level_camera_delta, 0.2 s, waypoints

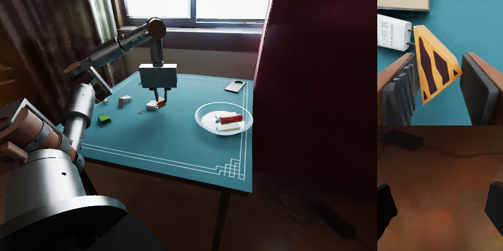R 728 803 60, 48 69 54, 77 -3 -64, 72. L -123 372 710, -1 100 0, 100 1 0, 30. Base. Head 41 37. Camera 439, -1 59 81, 100 1 0

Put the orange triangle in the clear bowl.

R500500501500500500500 L610486477498536499493 B500500501 E498499
